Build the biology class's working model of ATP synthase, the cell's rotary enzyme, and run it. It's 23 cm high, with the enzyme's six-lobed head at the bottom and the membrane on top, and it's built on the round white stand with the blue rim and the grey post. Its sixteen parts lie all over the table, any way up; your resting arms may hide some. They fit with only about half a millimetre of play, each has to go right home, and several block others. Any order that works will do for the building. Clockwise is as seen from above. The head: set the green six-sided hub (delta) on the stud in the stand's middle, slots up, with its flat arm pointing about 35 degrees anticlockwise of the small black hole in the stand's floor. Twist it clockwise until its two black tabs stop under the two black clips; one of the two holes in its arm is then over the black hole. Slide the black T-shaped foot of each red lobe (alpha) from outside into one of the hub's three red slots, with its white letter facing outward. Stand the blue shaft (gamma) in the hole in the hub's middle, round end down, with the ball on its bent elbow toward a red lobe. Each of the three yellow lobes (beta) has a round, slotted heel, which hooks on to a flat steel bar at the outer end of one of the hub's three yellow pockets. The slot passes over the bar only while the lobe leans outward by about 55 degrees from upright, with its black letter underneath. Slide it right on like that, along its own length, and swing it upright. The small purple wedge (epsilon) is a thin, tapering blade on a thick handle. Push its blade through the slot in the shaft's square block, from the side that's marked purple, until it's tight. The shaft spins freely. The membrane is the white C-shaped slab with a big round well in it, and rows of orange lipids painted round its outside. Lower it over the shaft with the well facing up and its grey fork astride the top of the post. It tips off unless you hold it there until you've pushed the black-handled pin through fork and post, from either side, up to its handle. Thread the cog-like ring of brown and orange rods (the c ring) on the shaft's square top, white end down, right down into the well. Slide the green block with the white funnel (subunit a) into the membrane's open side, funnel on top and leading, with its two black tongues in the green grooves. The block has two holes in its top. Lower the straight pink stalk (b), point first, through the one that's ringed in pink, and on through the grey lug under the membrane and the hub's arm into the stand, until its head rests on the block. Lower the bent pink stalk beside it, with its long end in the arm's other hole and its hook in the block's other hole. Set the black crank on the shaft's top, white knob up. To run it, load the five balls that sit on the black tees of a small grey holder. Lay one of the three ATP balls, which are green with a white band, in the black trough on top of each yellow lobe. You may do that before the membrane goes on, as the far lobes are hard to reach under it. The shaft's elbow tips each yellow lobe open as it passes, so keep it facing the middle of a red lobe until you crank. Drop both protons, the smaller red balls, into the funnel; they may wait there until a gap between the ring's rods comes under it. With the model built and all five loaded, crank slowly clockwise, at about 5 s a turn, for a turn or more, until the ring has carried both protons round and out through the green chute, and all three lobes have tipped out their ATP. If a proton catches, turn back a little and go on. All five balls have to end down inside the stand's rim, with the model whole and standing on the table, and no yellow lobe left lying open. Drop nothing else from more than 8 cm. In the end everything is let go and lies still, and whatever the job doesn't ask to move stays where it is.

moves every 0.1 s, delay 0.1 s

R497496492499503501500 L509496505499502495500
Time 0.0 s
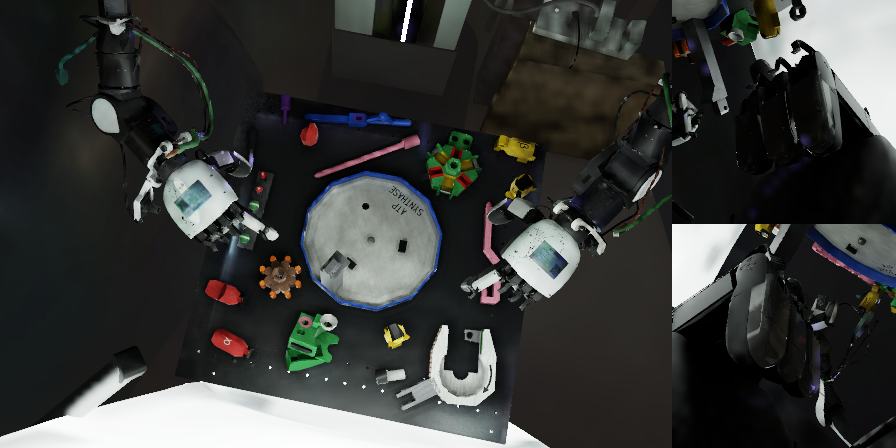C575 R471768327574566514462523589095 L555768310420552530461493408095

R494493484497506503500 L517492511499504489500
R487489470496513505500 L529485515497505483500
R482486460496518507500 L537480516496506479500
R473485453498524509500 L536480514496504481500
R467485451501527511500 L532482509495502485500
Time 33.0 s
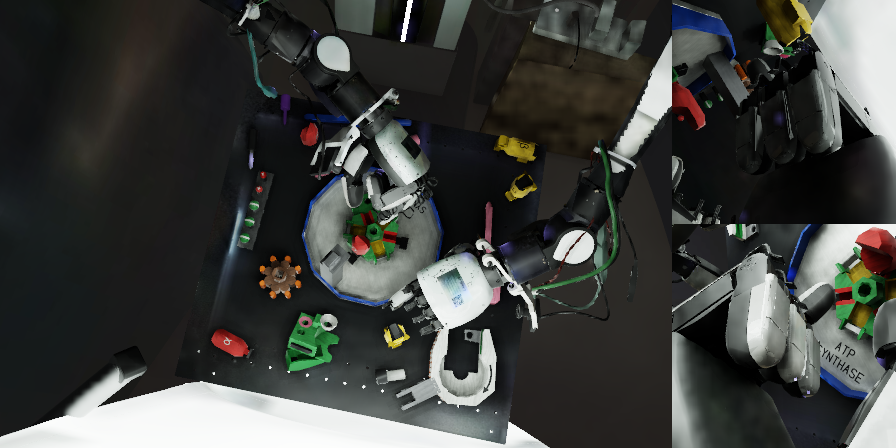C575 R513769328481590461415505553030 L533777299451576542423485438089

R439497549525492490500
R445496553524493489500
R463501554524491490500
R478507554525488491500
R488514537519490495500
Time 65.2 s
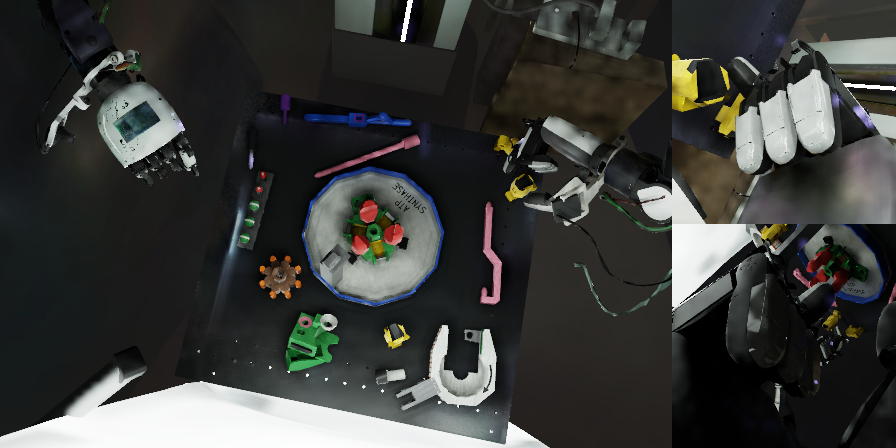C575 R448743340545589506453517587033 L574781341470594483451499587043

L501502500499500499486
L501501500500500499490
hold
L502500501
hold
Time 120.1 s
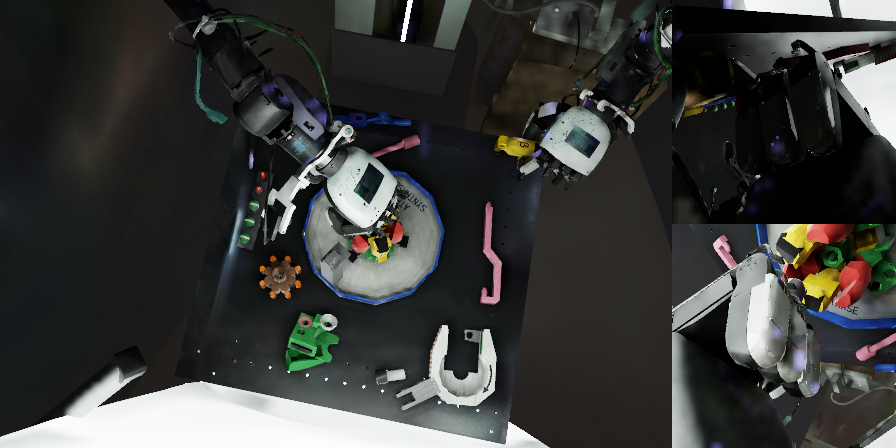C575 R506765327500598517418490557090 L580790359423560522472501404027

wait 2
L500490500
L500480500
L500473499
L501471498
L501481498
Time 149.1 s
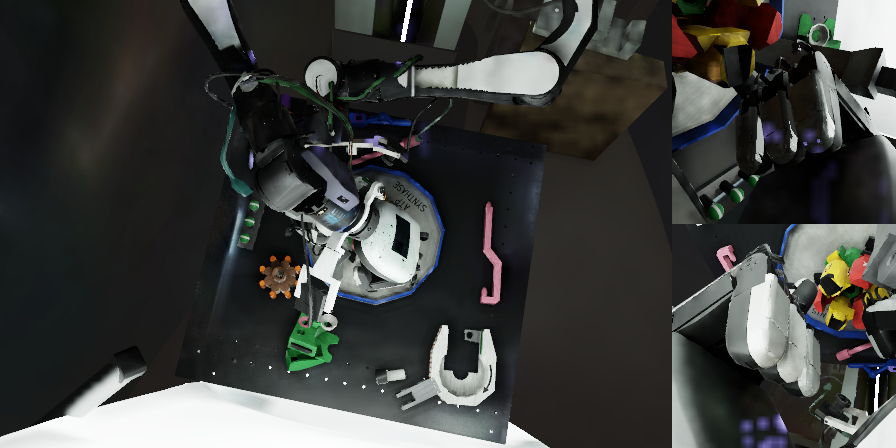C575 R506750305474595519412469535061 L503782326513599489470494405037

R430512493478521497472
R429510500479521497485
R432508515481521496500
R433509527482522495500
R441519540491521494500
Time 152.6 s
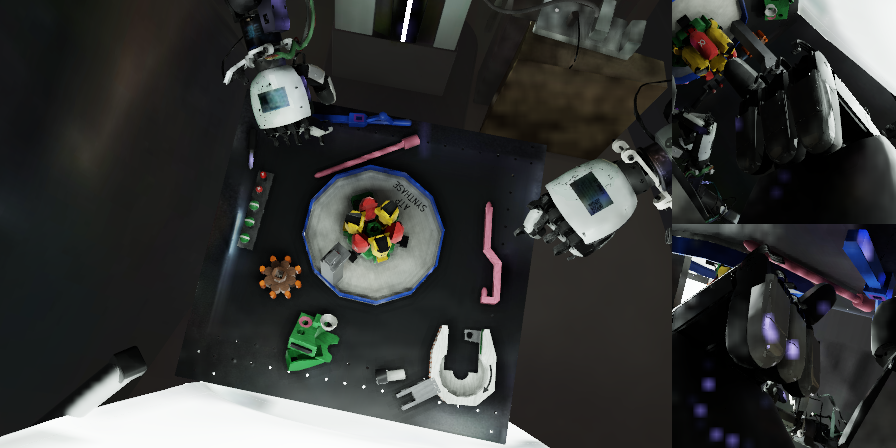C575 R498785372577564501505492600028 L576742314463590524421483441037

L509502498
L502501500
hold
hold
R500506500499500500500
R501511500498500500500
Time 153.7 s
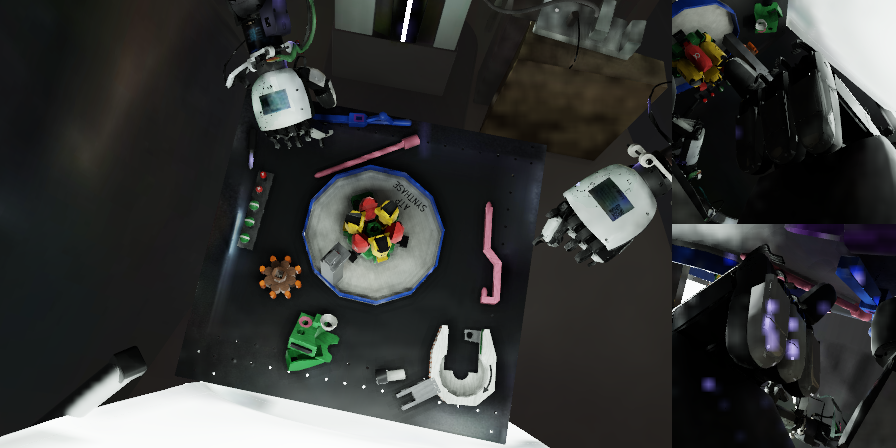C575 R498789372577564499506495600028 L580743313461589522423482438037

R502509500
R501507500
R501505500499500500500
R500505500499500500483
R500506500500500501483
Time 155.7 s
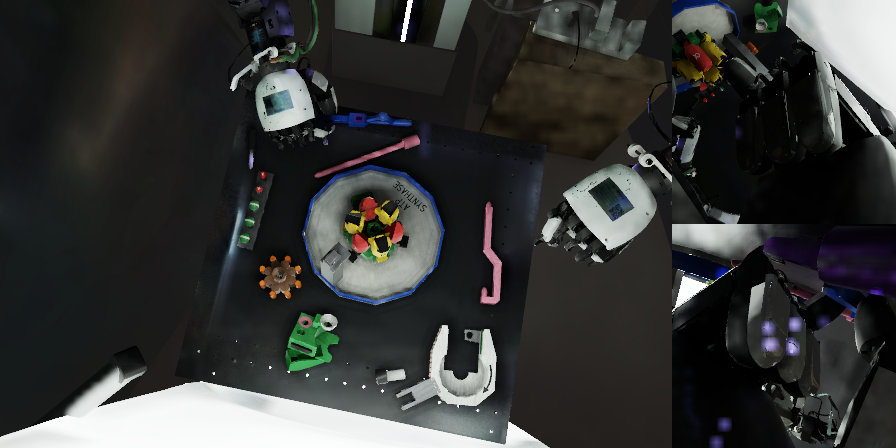C575 R500791372578563498506496600009 L580743313461589522423482438037

R497475499
R499470498
R500478497
R499488498
R499495499
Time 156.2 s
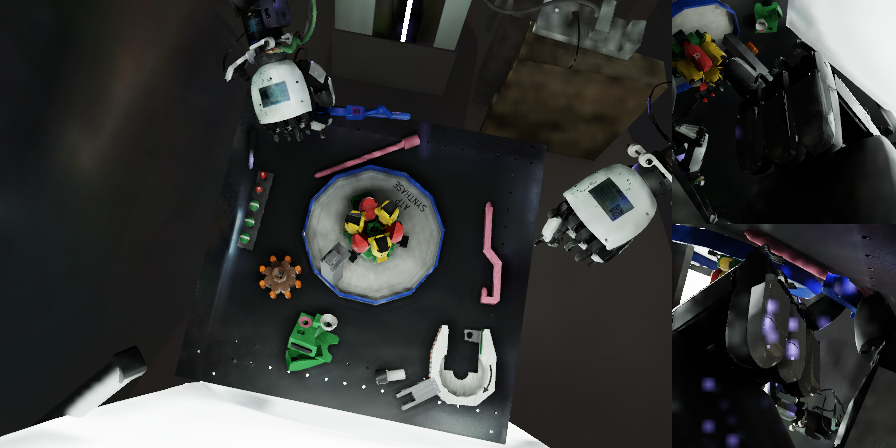C575 R498784372577564498506496600008 L580743313461589522423482438037

R502497500
R502497500
R502498500
R502498500
R502499500
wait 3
R506492492495496499495 L488504498501503499540
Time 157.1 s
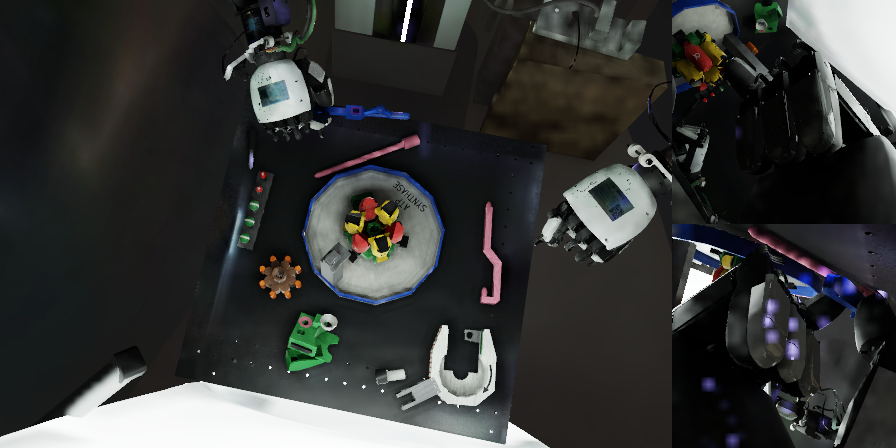C575 R498783372577564498506496600008 L580743313461589522423482438037

R511485484491493497495 L477509496501505498540
R520474472483486495495 L457518492501510496540
R523468463477482495495 L442525490502513495534
R524461458472477498495 L432528489503515495525
R524459458470475500495 L429529489502515495516
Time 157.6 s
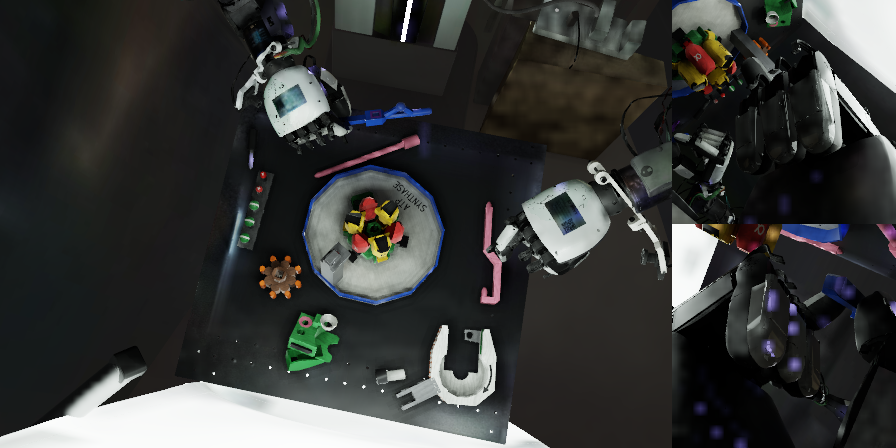C575 R507772362581558500485521597008 L565749310468591527416486447080

R517461458469475506495 L428528489502515495510
R511463457468476510495 L428528489502515495507
R499468452468480516495 L440523492501513496506
R490471447467484520495 L451518495501511497505
R478474442470491523495 L471511499501506499500
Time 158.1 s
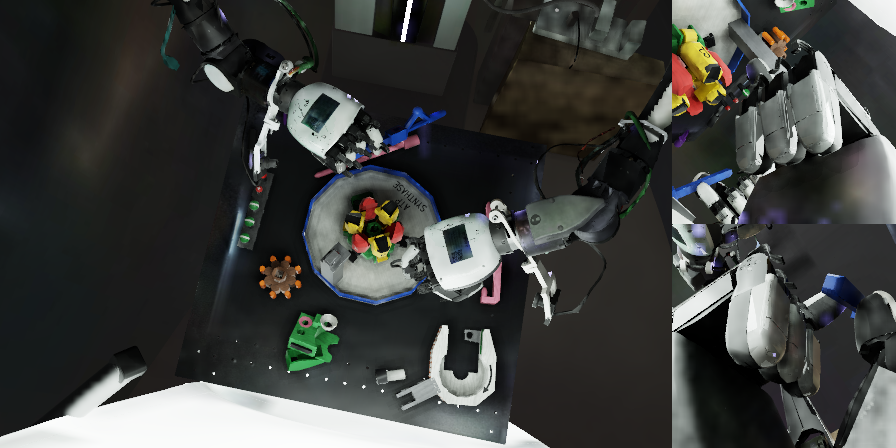C575 R514754344571570501443556560008 L537760305481592534406494466089

R471475439472496523495 L488505499
R473477445474497523495 L498502499
R477480452475497524495 L501501499
R488485466478495521495 L501501499
R496488477482494517495
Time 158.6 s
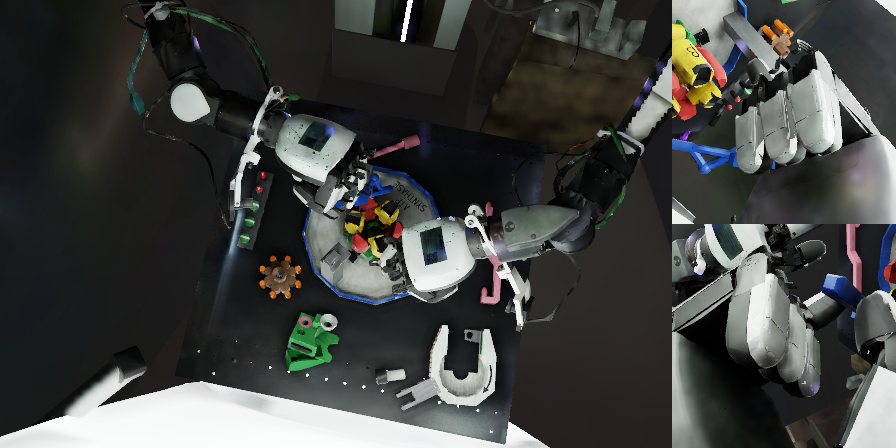C575 R503745321540588472416547529008 L532762304483592535405494469089

R506494489484491515495
R512497495484488516495
R518502502486486515495
R521504506487485513495
R521505509488485512495
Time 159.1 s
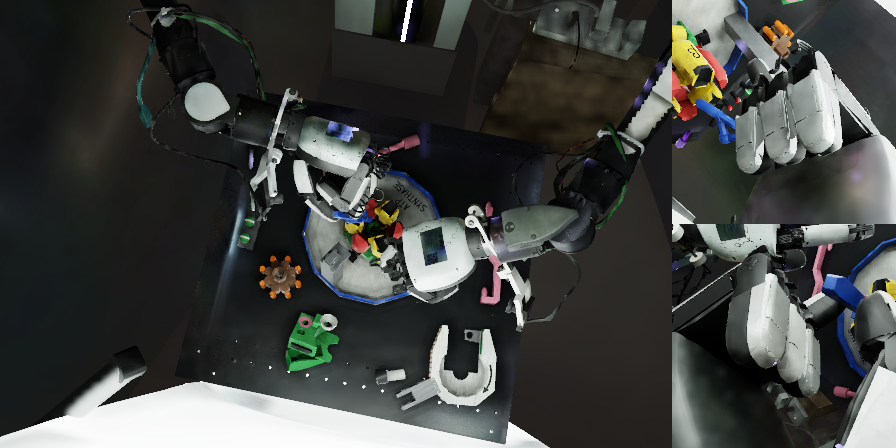C575 R506744318521586453403524500008 L532762304483592535405494469089

R521506511489485512495
R520506511490486512495
R520506510490486511495
R516504508491488509495
R513503507493490507495
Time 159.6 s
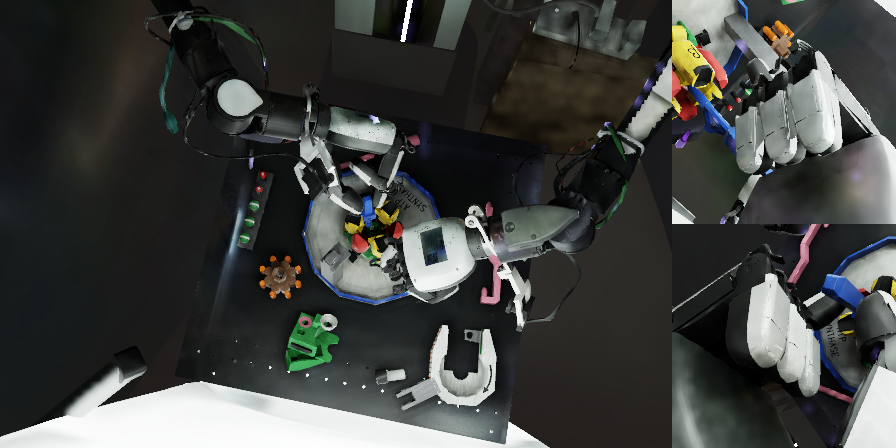C575 R514747322516580443403502475008 L532762304483592535405494469089

R508501504496495503495
R504500501
hold
hold
hold
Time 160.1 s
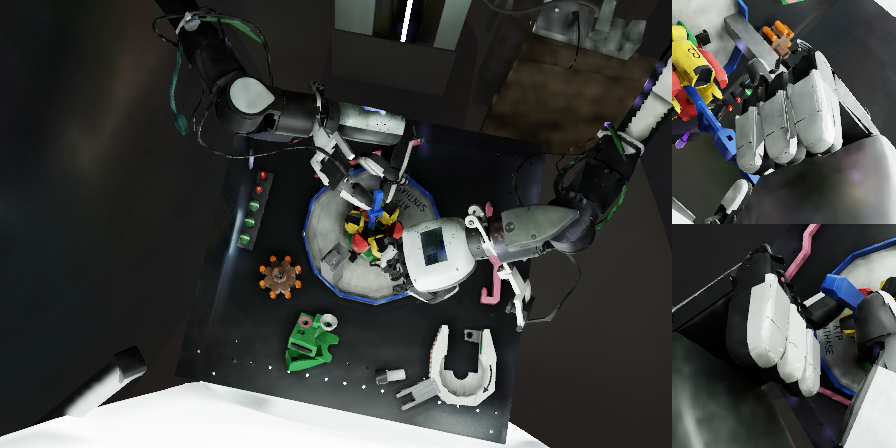C575 R516747323517579441404498470008 L532762304483592535405494469089

R502502498
R503504497500503499495
R504505497500503499495
R502504498
R502502500
hold
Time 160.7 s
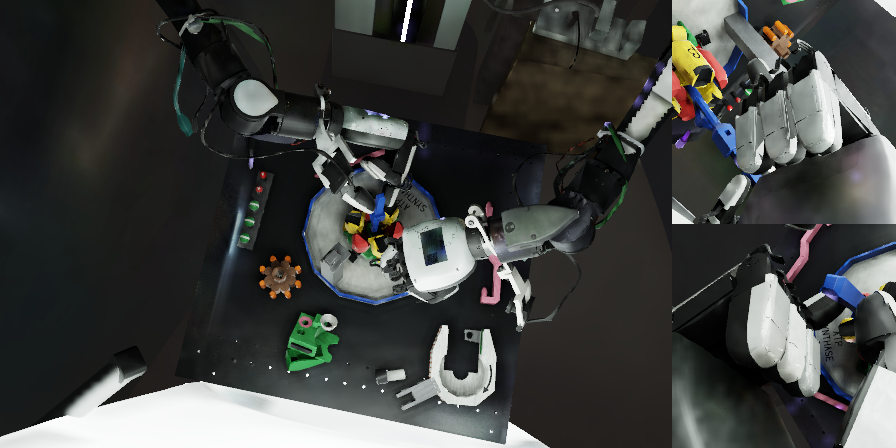C575 R516749322516578440404499473008 L532762304483592535405494469089

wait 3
R500501500
R500501501
R500504501
R500507501
R499506500
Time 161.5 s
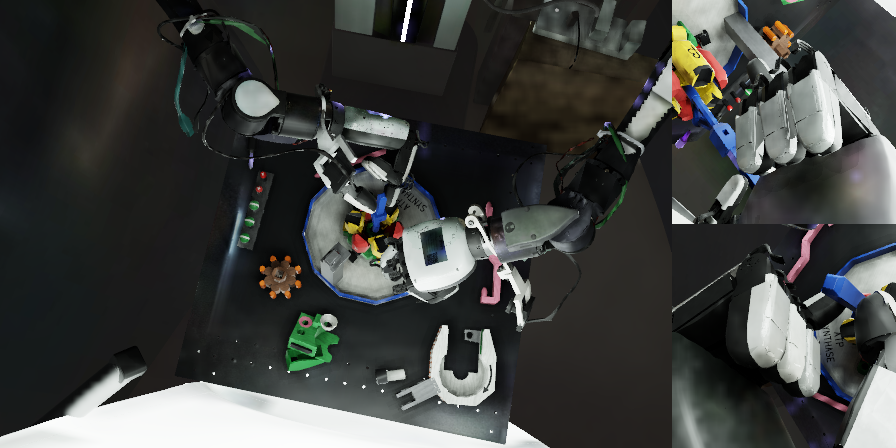C575 R517749322516578440404499473008 L532762304483592535405494469089

R499506500
R500507500
R500506500
R500507500
R500507500
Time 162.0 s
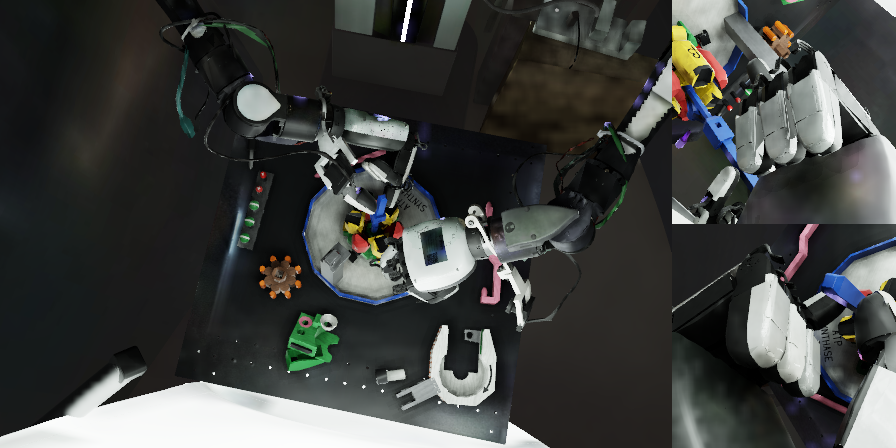C575 R517752323517578440404499473008 L532762304483592535405494469089

R500507500
R500507500
R499507499
R499506500
R500506500
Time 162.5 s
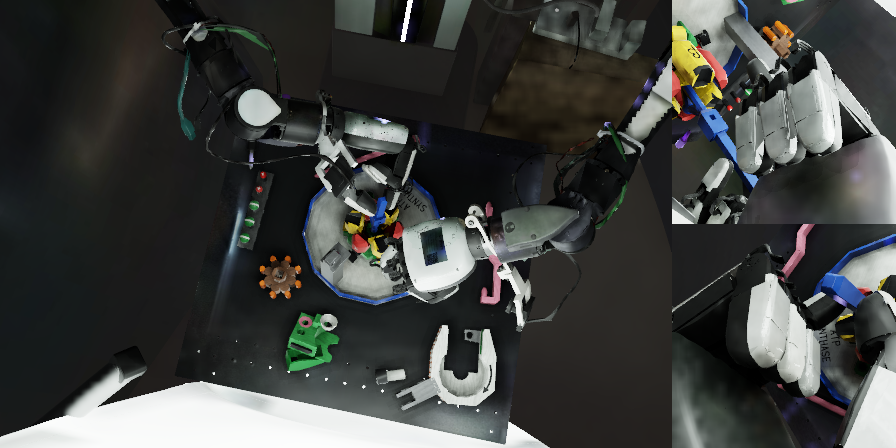C575 R517755323517578440404499473008 L532762304483592535405494469089

R500508500
R500507499
R499504500
R499503500
R499502500
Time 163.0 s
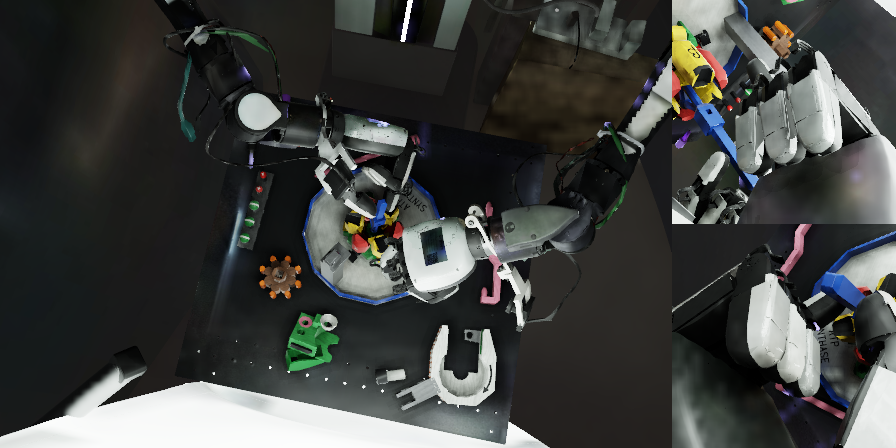C575 R517756322517578440404500473008 L532762304483592535405494469089

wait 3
R500501500501500500516
R500500500500500500516
R500500500500500500511
R501499500500500500508
R501499499500500500506
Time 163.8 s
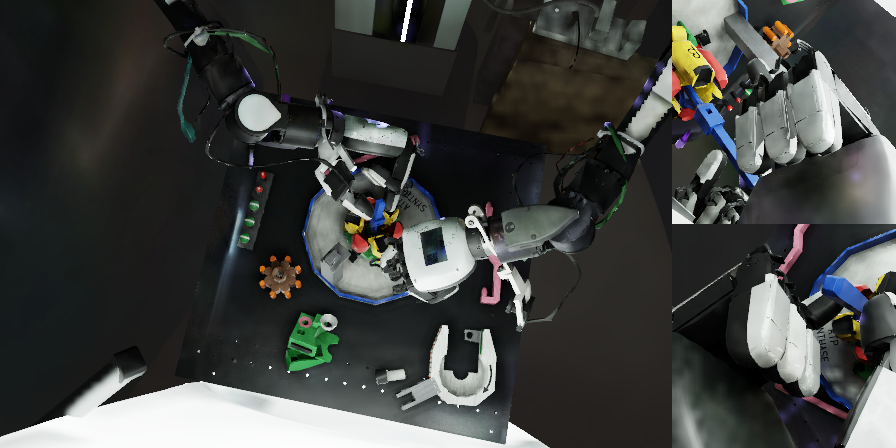C575 R517757323517578440404500473014 L532762304483592535405494469089

R501498500500500500505
hold
hold
hold
R499497503
R498496508
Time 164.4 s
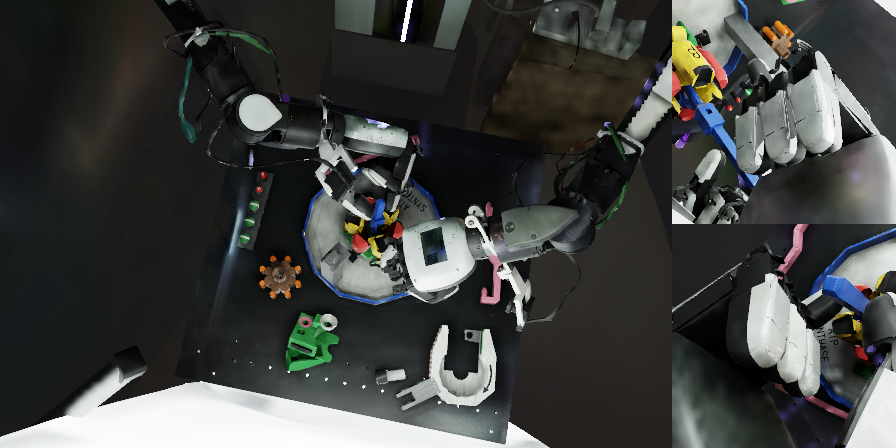C575 R517757323516579441404499473015 L532762304483592535405494469089

R495493516
R492491522
R485499527501502500512
R479508529501504500512
R474516531503506500510
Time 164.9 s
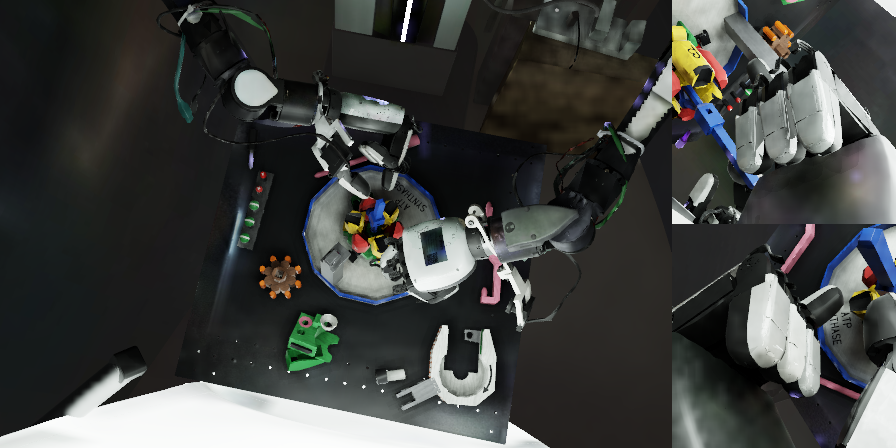C575 R515755332517578440404500473019 L532762304483592535405494469089

R479513521503505501507
R480513521503505501506
R479514523502505501505
R477519531504506501505
R481514523503505501505
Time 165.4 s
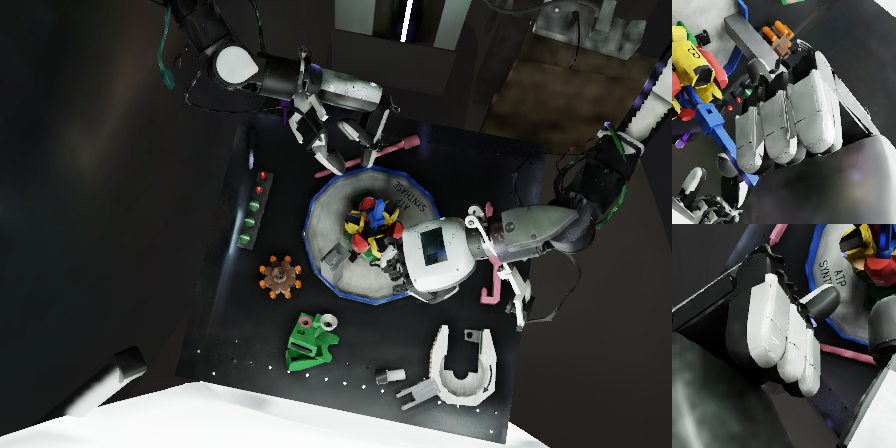C575 R507761342513580441402501479022 L532762304483592535405494469089

R480514523504505501505
R479516525503505500500
R477520531504506501500
R482515524505504501500
R483514524505504501500
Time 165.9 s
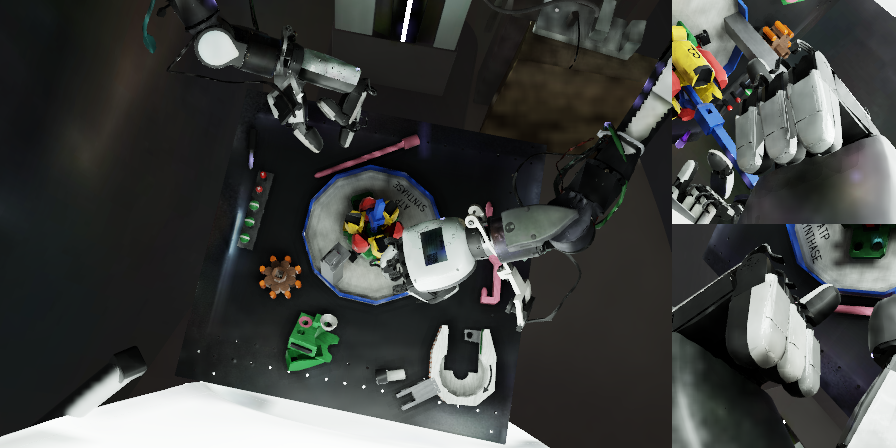C575 R499768354508582443401500486023 L532762304483592535405494469089

R482514525503505500500
R481518529505505501500
R480519530506505501500
R479518530504505500500
R482517528505504500500
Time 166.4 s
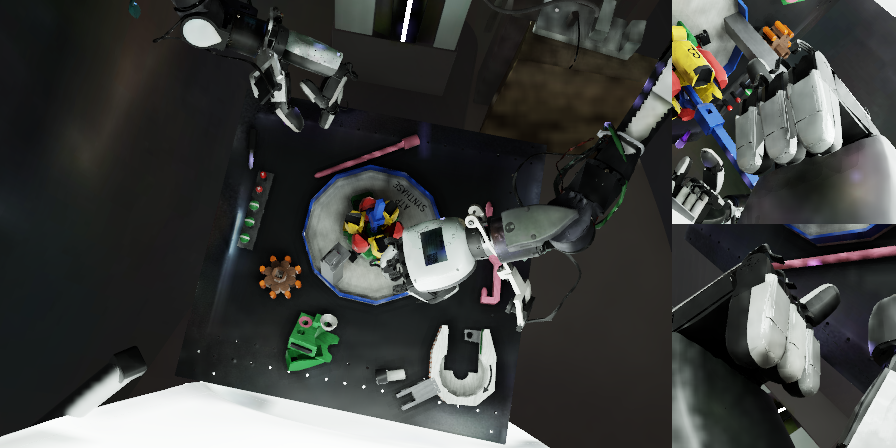C575 R491775364504583444400500493023 L532762304483592535405494469089

R484516526506504500500
R487512522503504500500
R489511520503504499500
R492511518504503499500
R494509514503502499500
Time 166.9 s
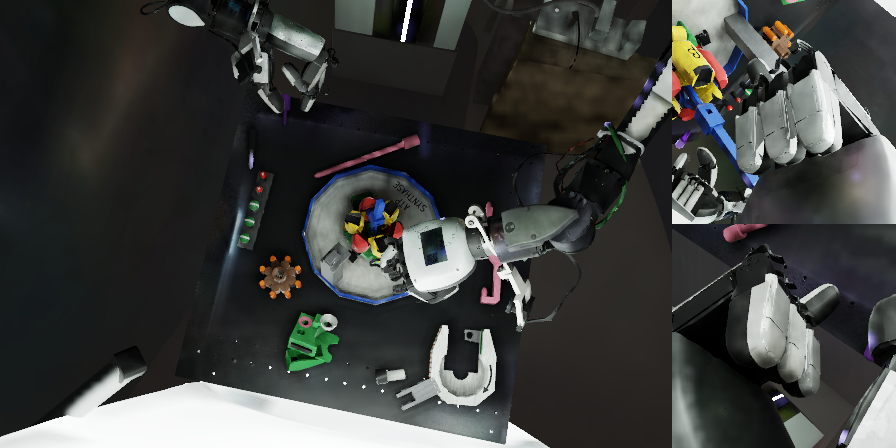C575 R484781374500585448400500499023 L532762304483592535405494469089

R497505508
R497504507
R497503506
R496504507501501500500
R496504506
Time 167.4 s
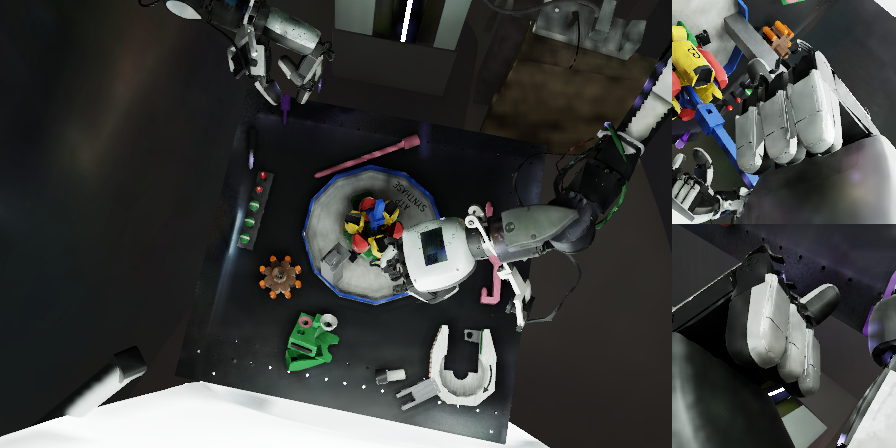C575 R483783378500586449400500500023 L532762304483592535405494469089

R496504506501502500500
R496504506
R497503504
R499502502
hold
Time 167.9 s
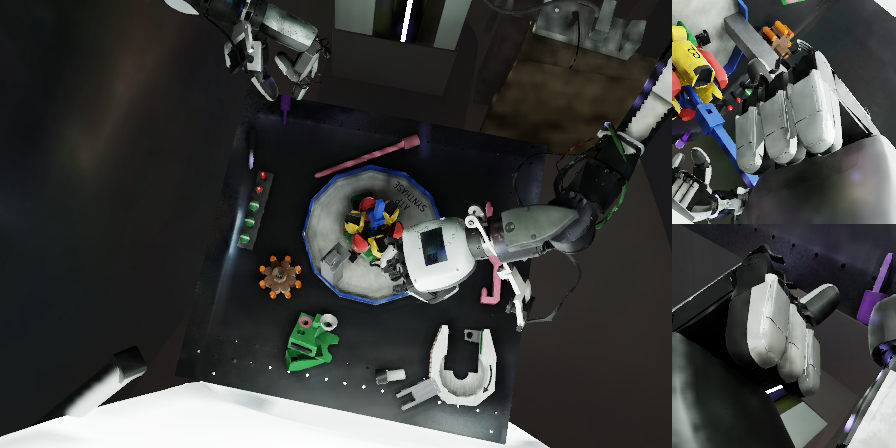C575 R481784380499587450400500502023 L532762304483592535405494469089

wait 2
R499506499
R499512499501500500500
R500511500
R501510500502499500500
R501510500
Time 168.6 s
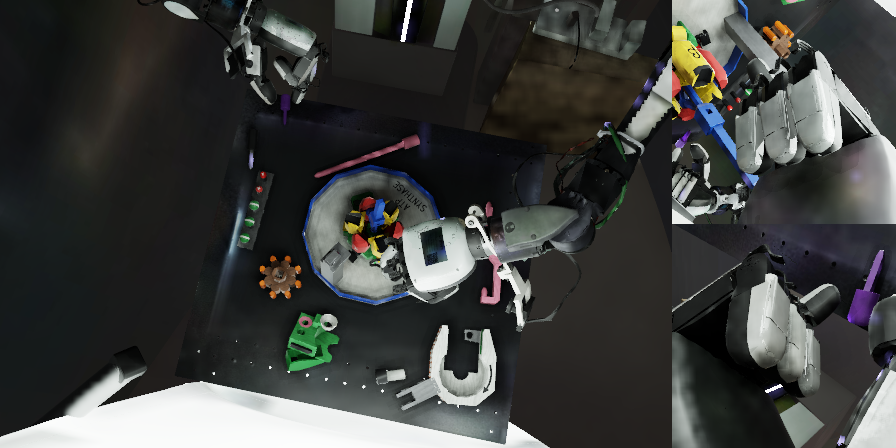C575 R480788380499588452400500502023 L532762304483592535405494469089

R500509499
R501509499
R501508500501500500500
R501507500
R501505500
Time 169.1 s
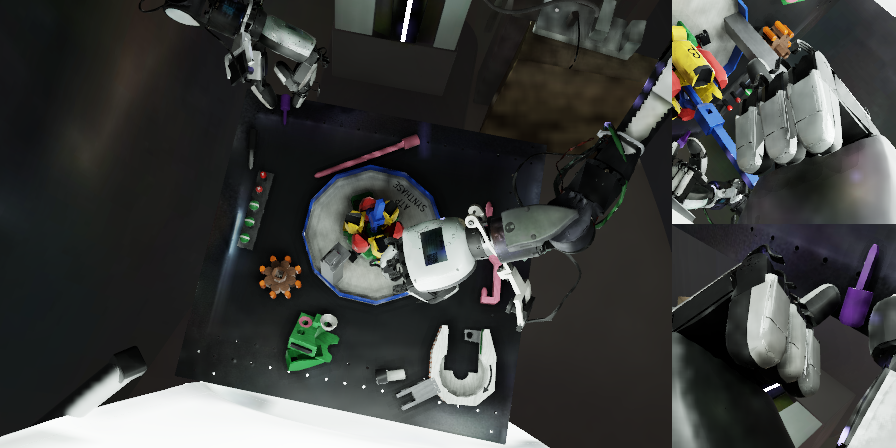C575 R480791380499588452400500501023 L532762304483592535405494469089

R501505499501500500491
R501506500501500500491
R500506500501500500478
R501506501501500501481
R502504502502500500489
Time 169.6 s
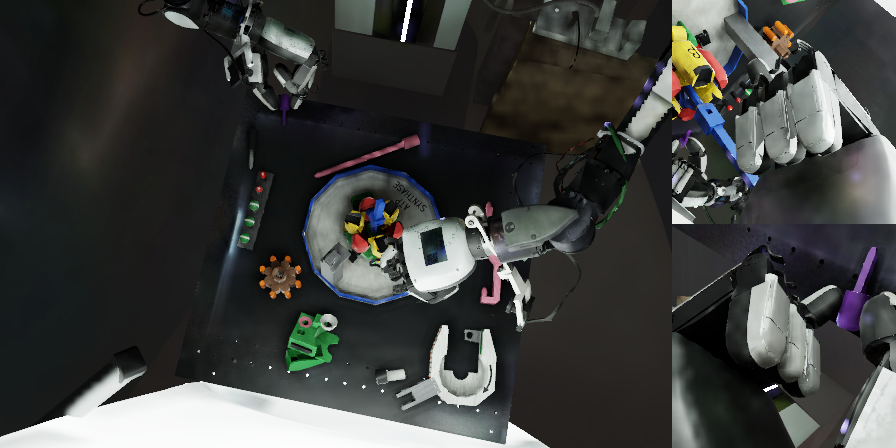C575 R480792379500587451400500501014 L532762304483592535405494469089

R501504502502500501489
R500504502502500501489
R500504502
R500504503
R500504503
R500504503
R500503502
R500503502
R500503502
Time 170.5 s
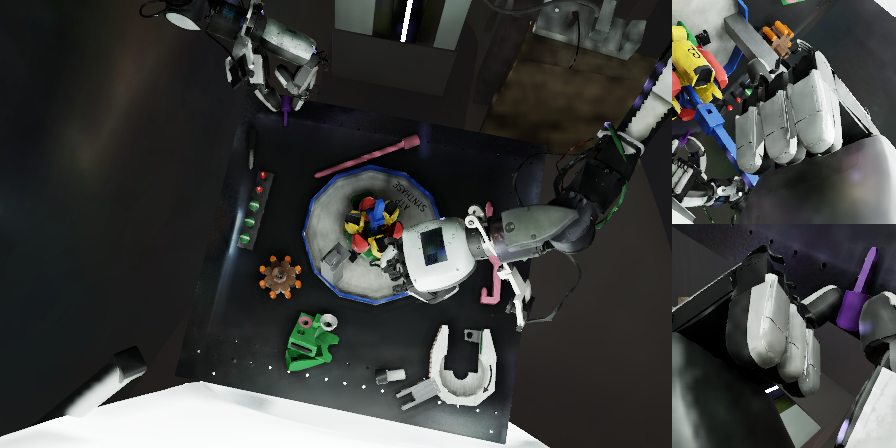C575 R481792379500587451400501501014 L532762304483592535405494469089

R500503502
R499503502
R499493502
R499483502
R499475501
R499469498
